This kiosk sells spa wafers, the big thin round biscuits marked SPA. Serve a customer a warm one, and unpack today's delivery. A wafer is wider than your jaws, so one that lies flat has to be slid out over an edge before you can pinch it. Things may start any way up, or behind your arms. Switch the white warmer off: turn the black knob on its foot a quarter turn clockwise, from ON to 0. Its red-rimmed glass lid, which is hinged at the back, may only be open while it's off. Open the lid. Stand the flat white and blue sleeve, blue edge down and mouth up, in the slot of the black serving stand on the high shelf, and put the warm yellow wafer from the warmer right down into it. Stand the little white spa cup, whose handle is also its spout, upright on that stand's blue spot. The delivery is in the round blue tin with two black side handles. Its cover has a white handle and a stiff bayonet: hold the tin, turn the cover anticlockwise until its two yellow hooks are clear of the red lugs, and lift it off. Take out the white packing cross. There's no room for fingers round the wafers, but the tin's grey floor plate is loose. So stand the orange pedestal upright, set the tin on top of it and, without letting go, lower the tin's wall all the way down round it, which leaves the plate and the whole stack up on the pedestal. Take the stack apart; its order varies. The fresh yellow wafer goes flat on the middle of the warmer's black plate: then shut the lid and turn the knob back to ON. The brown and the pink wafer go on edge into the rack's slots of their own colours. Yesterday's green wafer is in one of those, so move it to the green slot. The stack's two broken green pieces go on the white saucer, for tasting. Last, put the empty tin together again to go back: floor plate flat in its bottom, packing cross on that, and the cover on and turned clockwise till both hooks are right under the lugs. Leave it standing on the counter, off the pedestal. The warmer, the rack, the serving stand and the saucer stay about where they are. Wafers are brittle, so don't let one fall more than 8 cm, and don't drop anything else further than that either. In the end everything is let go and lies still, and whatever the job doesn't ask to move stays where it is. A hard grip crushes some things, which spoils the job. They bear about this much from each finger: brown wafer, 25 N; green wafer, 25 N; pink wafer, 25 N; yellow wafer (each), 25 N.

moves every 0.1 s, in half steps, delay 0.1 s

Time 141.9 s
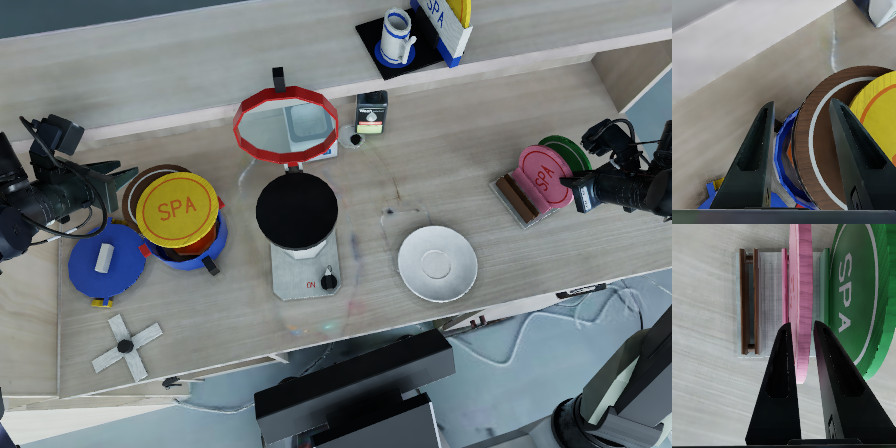C569 R596671342470578555587500549016 L414653337540558571591488459032

R497494503
R499494504
R499494502
R499496502
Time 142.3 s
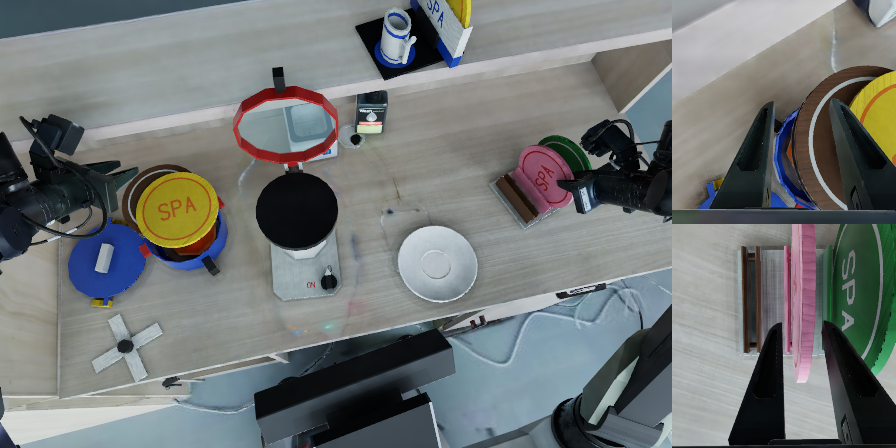C569 R596671342469578554587500549022 L414653337540558571591488459032

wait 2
R506474483
R514450465503500499500
R491450472510494495500
R460468482515488492500
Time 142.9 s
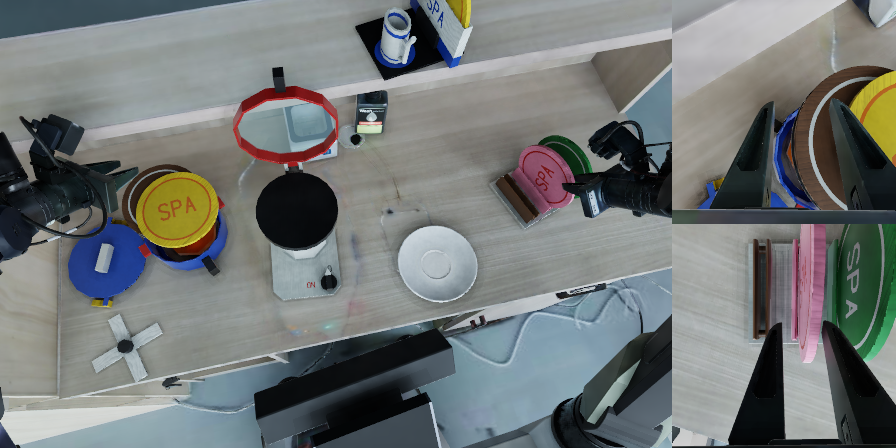C569 R597666338468578554586500551022 L414653337540558571591488459032

R439484482513484492500
R437488481511484491500
R436486483513484494500
R434486482513484494500
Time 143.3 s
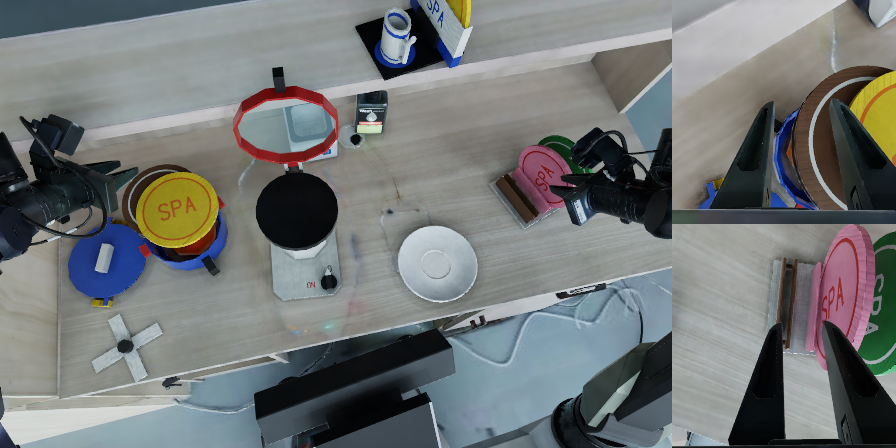C569 R587663335467575558580490559022 L414653337540558571591488459032

R436488483511484491500
R436488483513482494500
R436488483513482494500
R437490481511484493500
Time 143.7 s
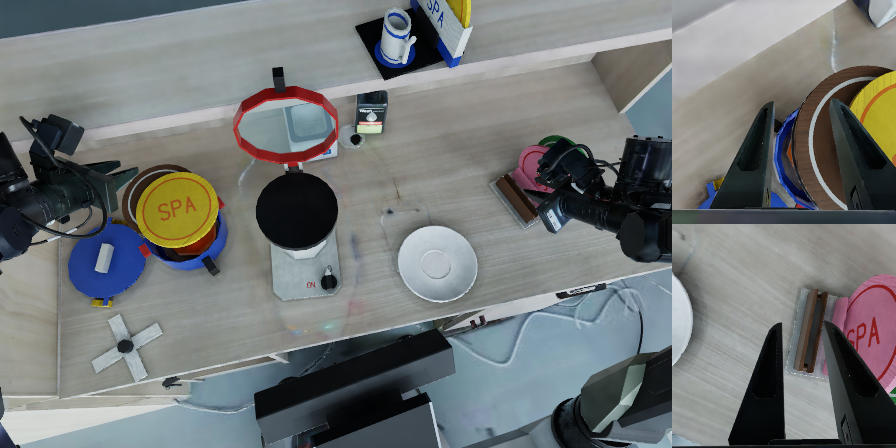C569 R575661333465572560573480566022 L414653337540558571591488459032

R435488480513484494500
R437488481513484494500
R437488481513482494500
R436488483513482494500
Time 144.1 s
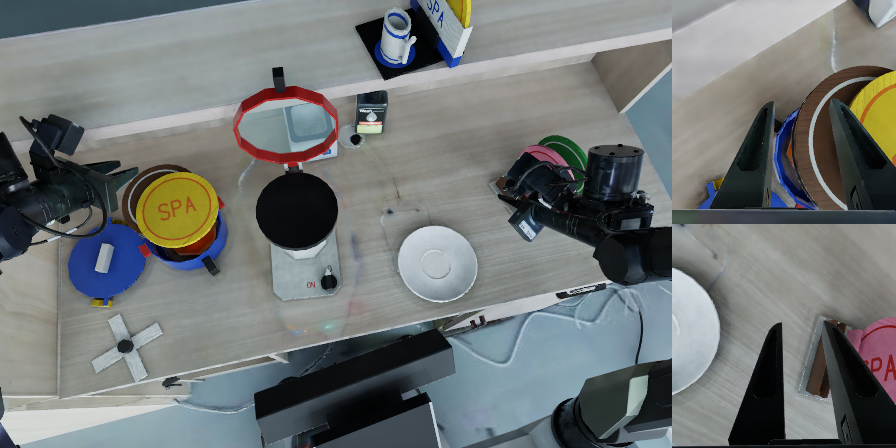C569 R563659330462568562564471571022 L414653337540558571591488459032

R436490483511484493500
R437490481511484493500
R437490481512482496500
R437490481512484496500
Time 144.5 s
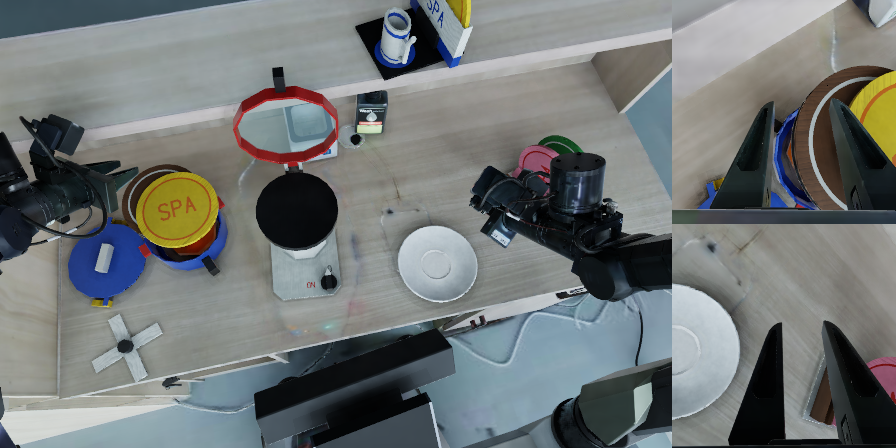C569 R551657327459565564554461574022 L414653337540558571591488459032

R437494481512486496500
R435496480509484497500
R437500481509484497500
R438498483509486497500
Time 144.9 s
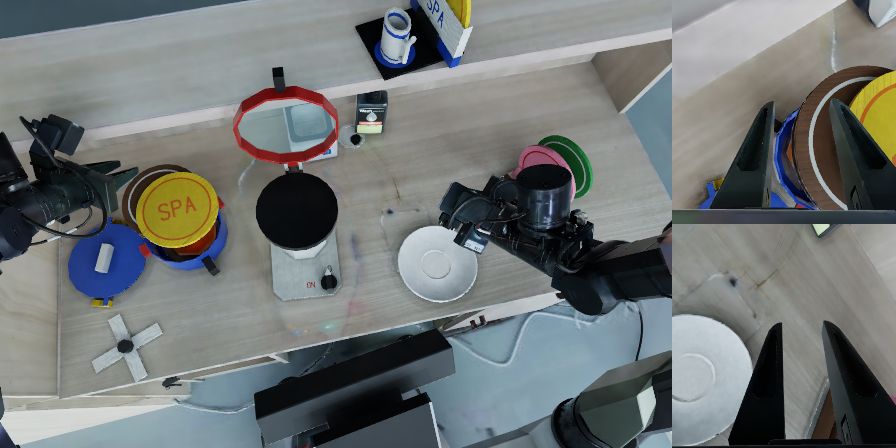C569 R539654325455560566546453575022 L414653337540558571591488459032

R436498483509488499500
R436496485511488499500
R436498485511488499500
R436500485510490501500
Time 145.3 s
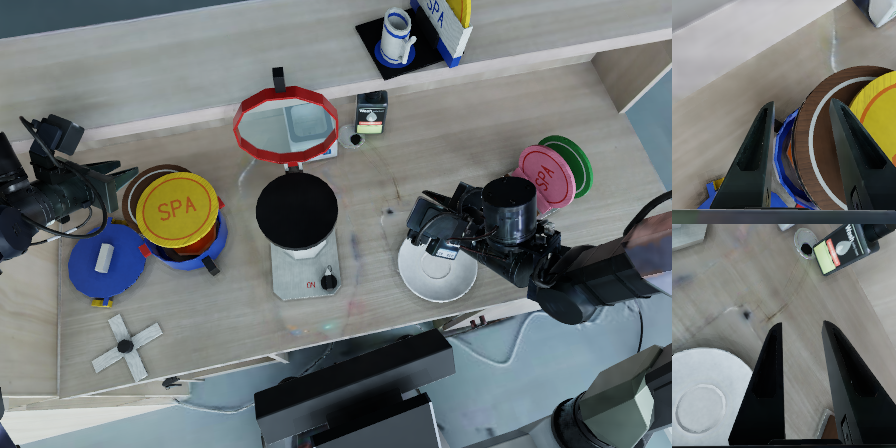C569 R528653322450555567540446574022 L414653337540558571591488459032

R436500485509490503500
R436500483509490503500
R436500485510490501500
R436502485512490502500
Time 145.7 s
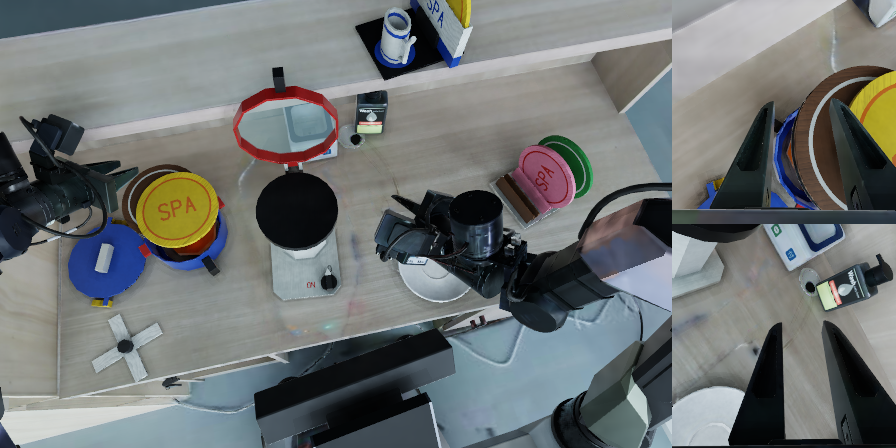C569 R516651319445549568537441572022 L414653337540558571591488459032

R436502485512492502500
R436506483510492501500
R434506484513490500500
R436508485515488499500
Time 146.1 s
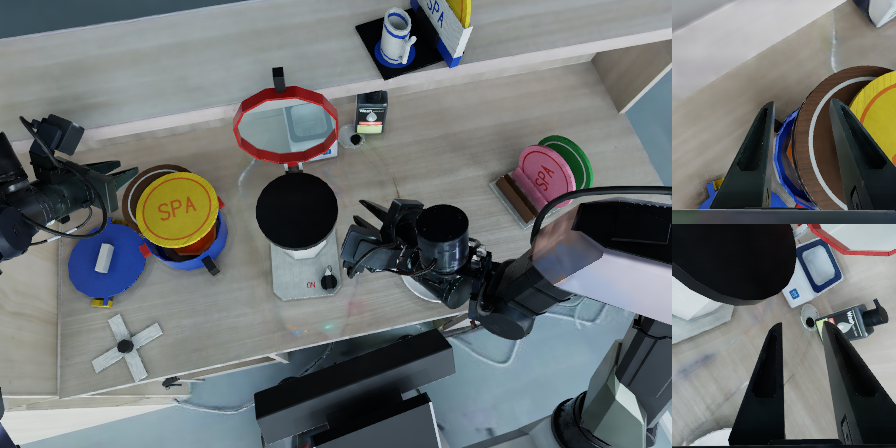C569 R504650317440541569534435568022 L414653337540558571591488459032

R436512485516488497500
R437514485516490495500
R435514487517490493500
R435514487517488493500
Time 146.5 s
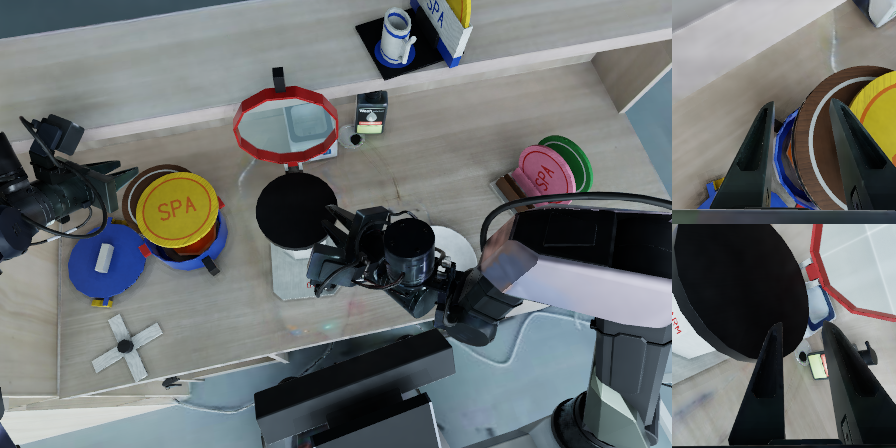C569 R490650315435533569526425560022 L414653337540558571591488459032

R435516487520488492500
R437516485520488490500
R437520485520488490500
R437520487521488488500
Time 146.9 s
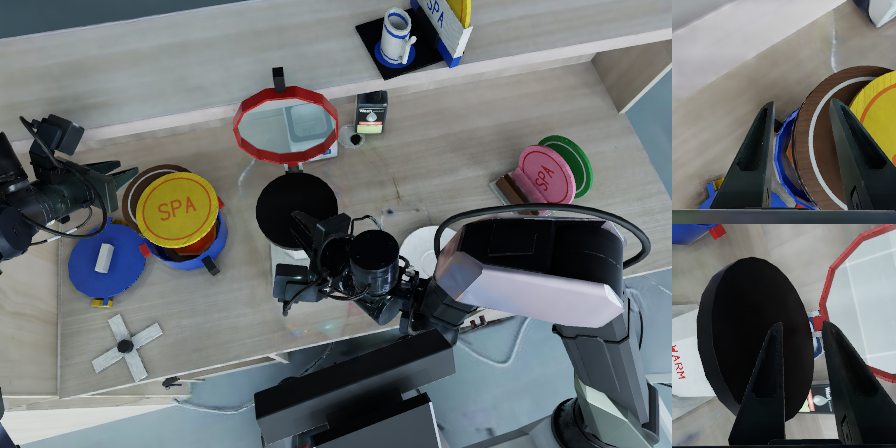C569 R479651313432528568517416551022 L414653337540558571591488459032

R437522487523488487500
R437520485523486487500
R437522485523486487500
R437522487523488487500
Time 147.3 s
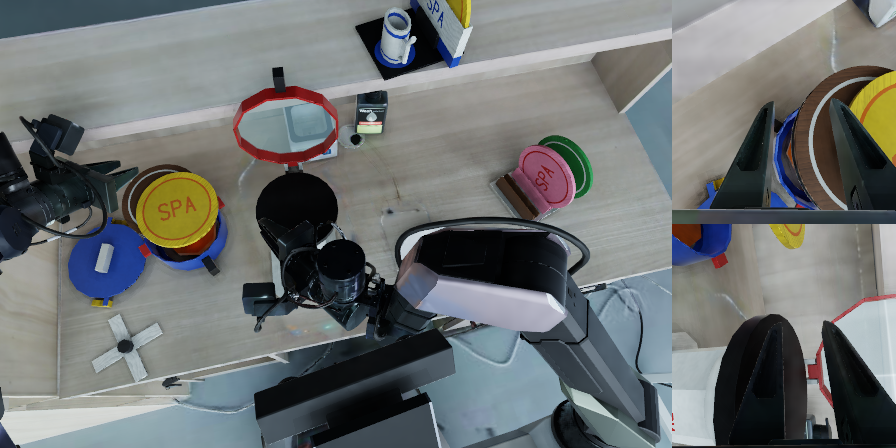C569 R468654312428522566505407536022 L414653337540558571591488459032

R461518491513492494500
R465518490510492495500
R465514492513492492500
R461512491513492492500
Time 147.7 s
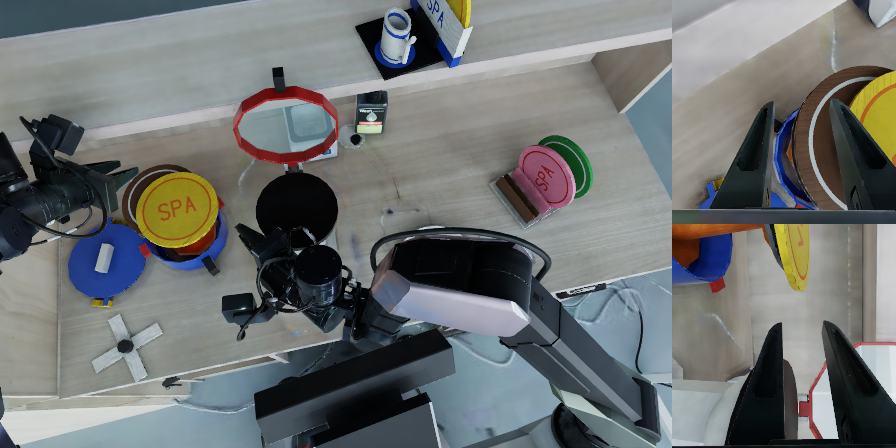C569 R459656311426518564497403525022 L414653337540558571591488459032

R476512490508496494500
R482510492506496496500
R479510493508496494500
R479508495508496496500
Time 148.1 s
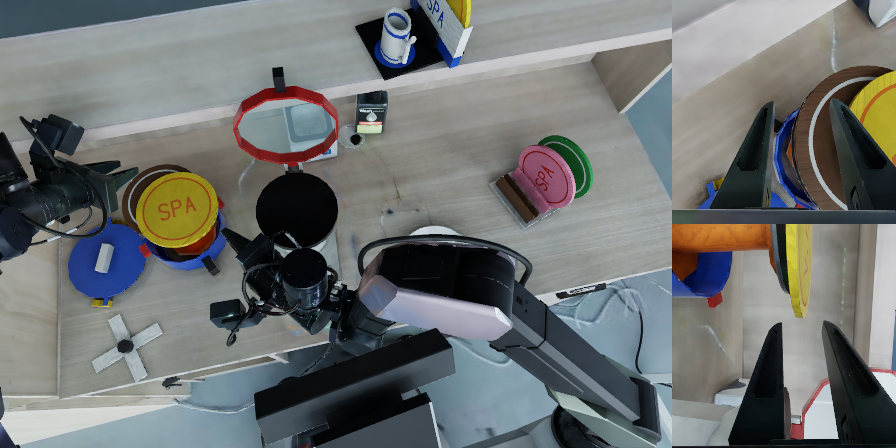C569 R454657310424517563493402518022 L414653337540558571591488459032

R481510494505496497500
R484510492506496496500
R484508492506496496500
R484508492506496496500
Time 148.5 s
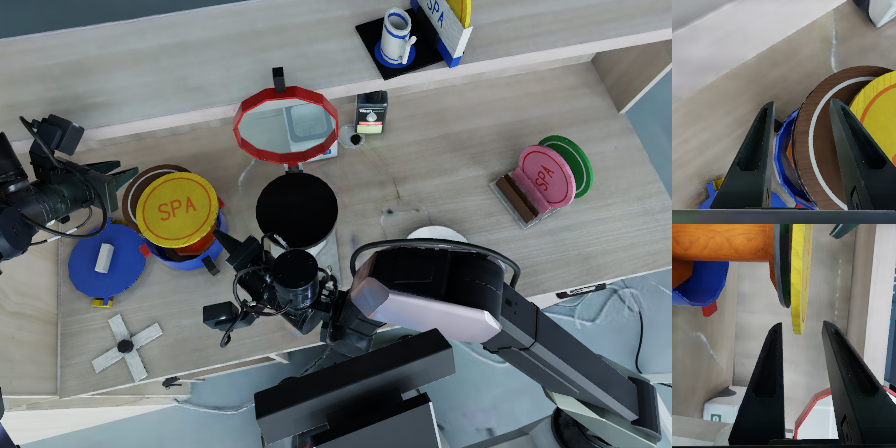C569 R451657310423516562490401513022 L414653337540558571591488459032

R489506494
R493506496
R497504497
R499504497
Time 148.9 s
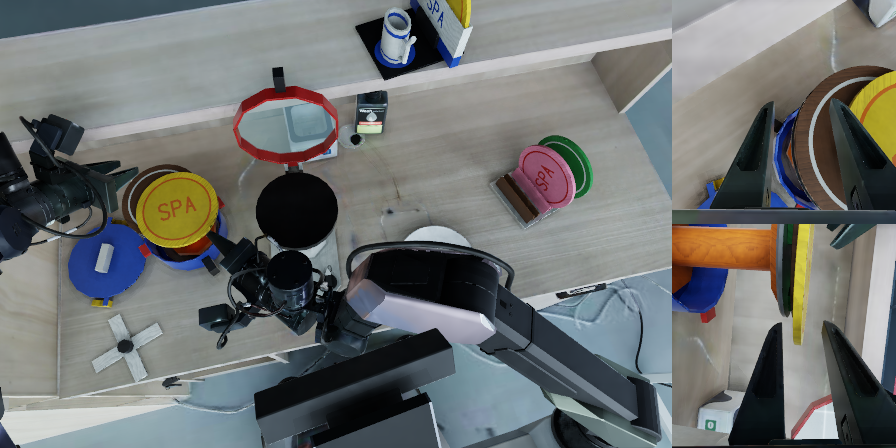C569 R449658309423516562488401511022 L414653337540558571591488459032

R499504496
R499504496
R499504497
hold
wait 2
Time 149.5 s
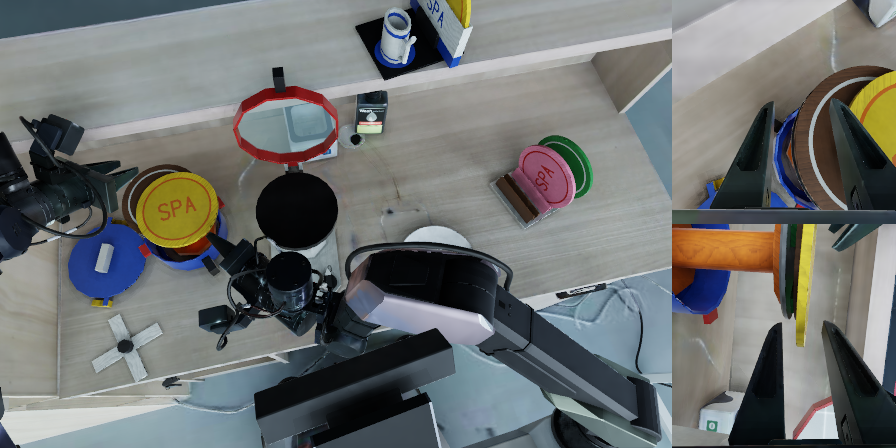C569 R449658309423516561488401511022 L414653337540558571591488459032

hold
R485502512
R471506524
R465508530
R466510531
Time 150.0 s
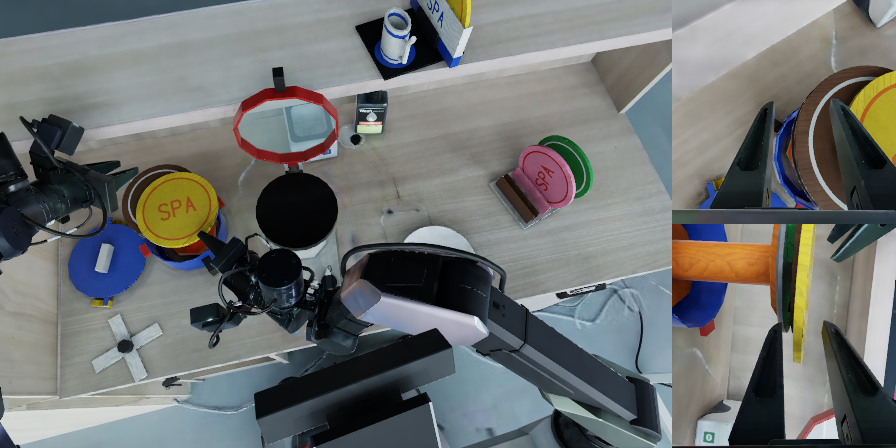C569 R445658310422516560488401510022 L414653337540558571591488459032

R482510523
R494506511
R499484504500500500488
R498462506500500500488
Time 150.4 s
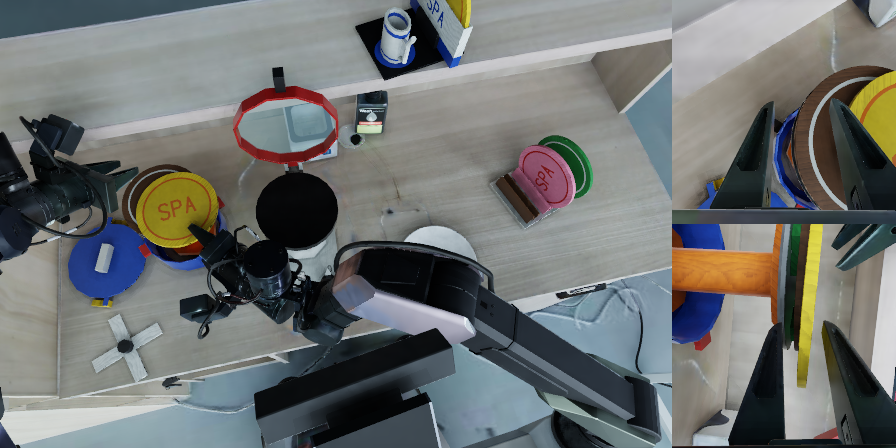C569 R441660313422516560487401511019 L414653337540558571591488459032

R500460506499500502489
R501466509501500504495
R502484507
R503496503
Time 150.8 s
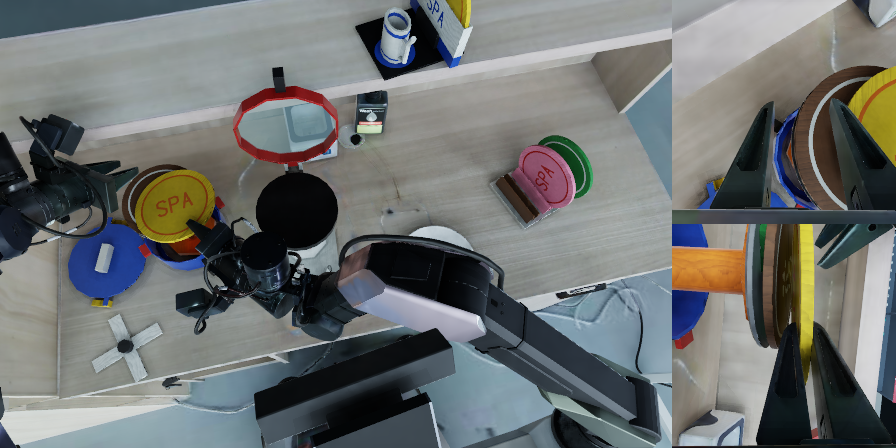C569 R441655314422516560488401510006 L414653337540558571591488459032

R522470497499496497500
R543444491499490497500
R558446498499480496507
R564456509501474496500
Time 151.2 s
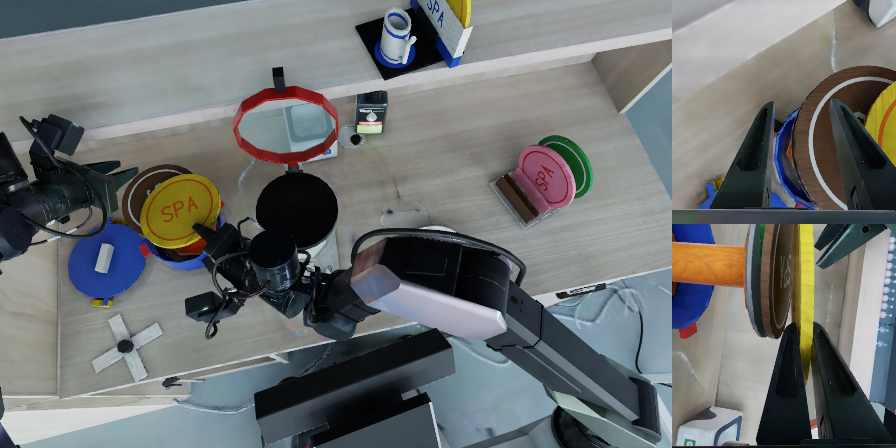C569 R445652311418519554484402511006 L414653337540558571591488459032

R573474522499474496500
R573482522499474496500
R570482519501474498500
R568482518502474501500
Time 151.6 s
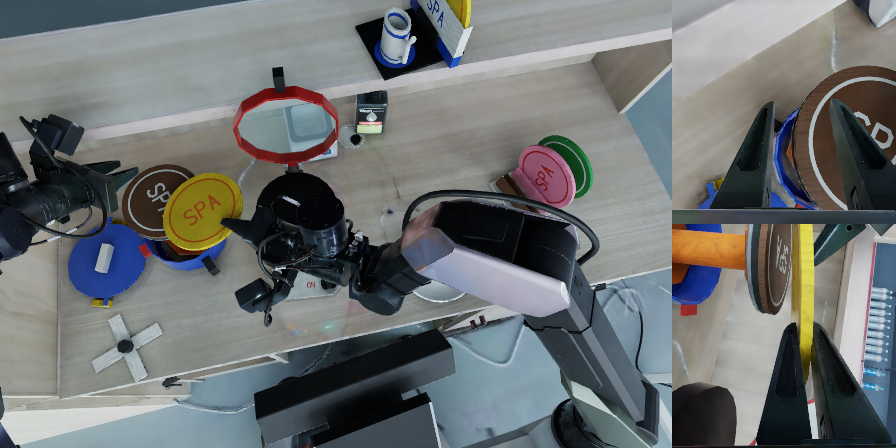C569 R457649312409523534478403507006 L414653337540558571591488459032

R568488517503476505500
R570492517502478507500
R568498517501478509500
R568498517500480513500
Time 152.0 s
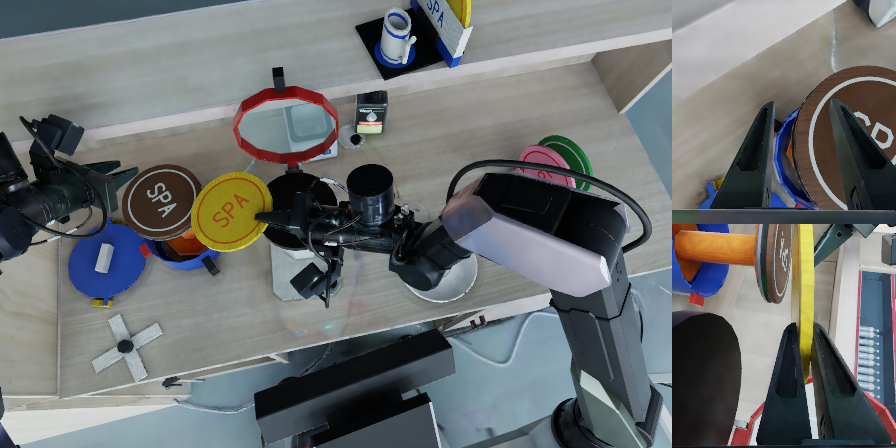C569 R470648313403520515481402503006 L414653337540558571591488459032

R567504520501482511500
R565508520501484509500
R562510523500488506500
R561516525501490504500
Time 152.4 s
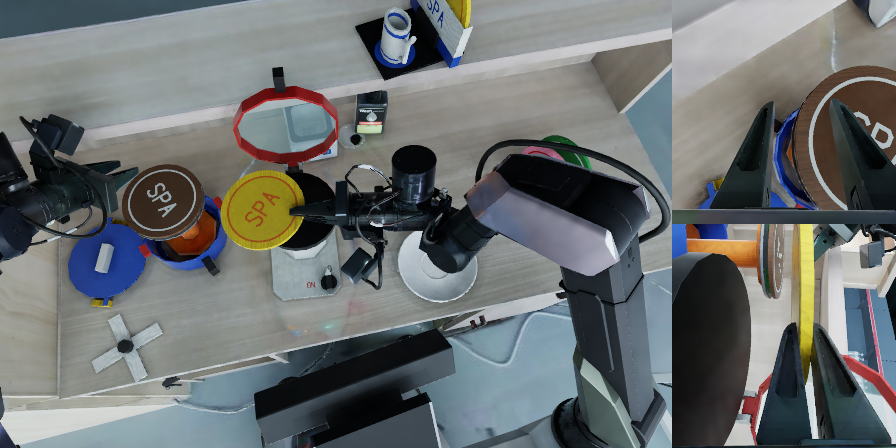C569 R483649316401511499489401501006 L414653337540558571591488459032

R539512517
R532514517501500498500
R533512513500496500500
R535512514
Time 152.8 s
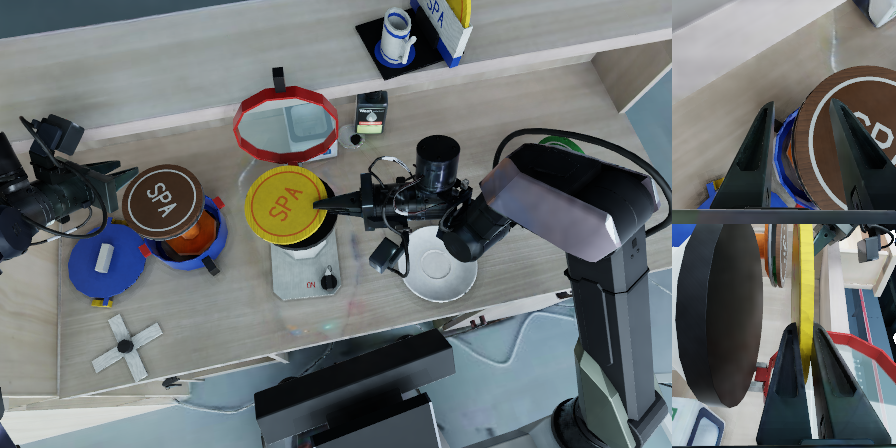C569 R490651319401510495490401500006 L414653337540558571591488459032

R525510515
R518508508498498499500
R519506506
R520508511
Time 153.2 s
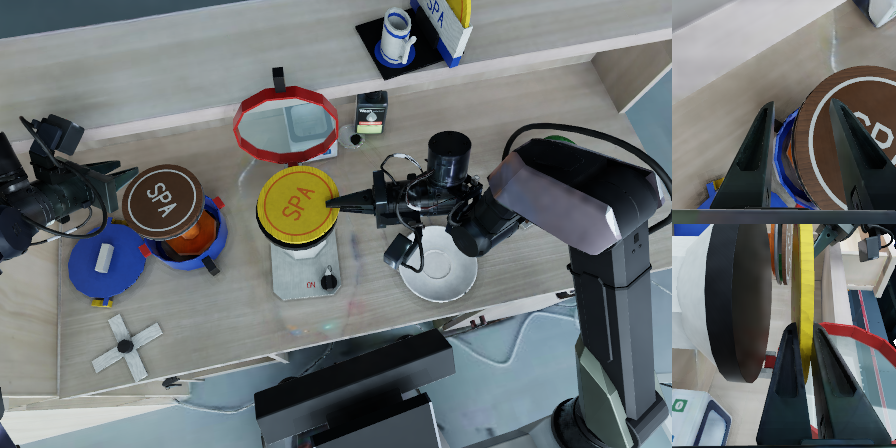C569 R494653320401510493489401501006 L414653337540558571591488459032

R518506510
R516504508502498501500
R516504508
R516506508
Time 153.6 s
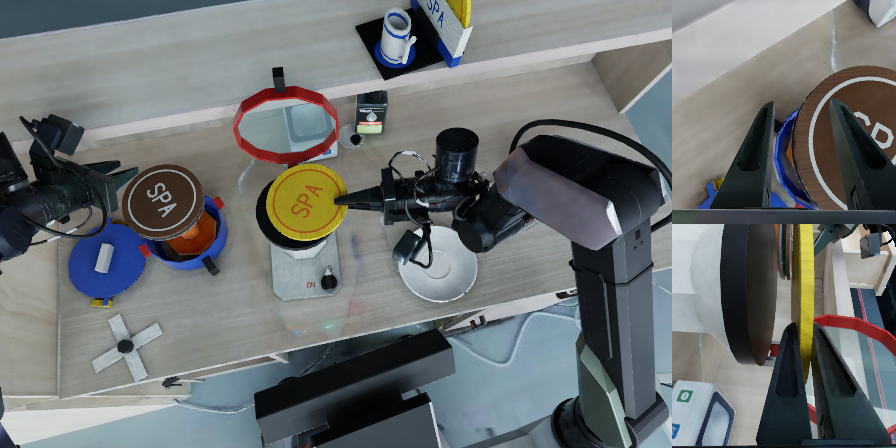C569 R497654322401510493490401500006 L414653337540558571591488459032

R511506506
R507502504
R504500501
hold
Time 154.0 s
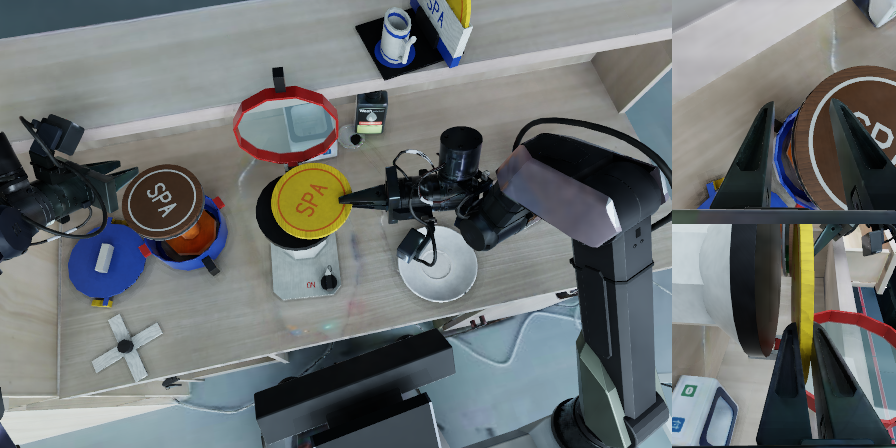C569 R499655322401511493489401500006 L414653337540558571591488459032

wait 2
R503512497 L508516494501502503500
R504526493 L516530489503504505500
R504528493498498499514 L519538487
R501520496497498497507 L516534491501502503500
R502518501499500497515 L510518495
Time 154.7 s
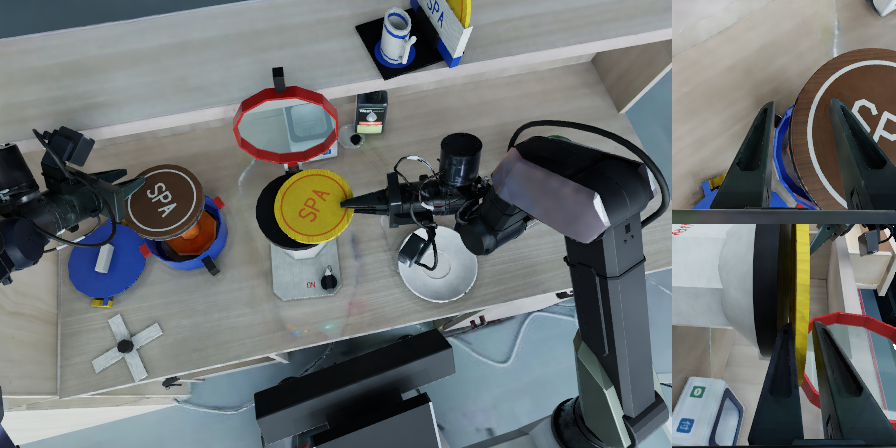C569 R499658321401510492490401500013 L415658335539558572590490459032

R502524501500500500511 L508508496
R516520503500502500507 L519502487
R530514504 L533500477
R539504504 L546504469
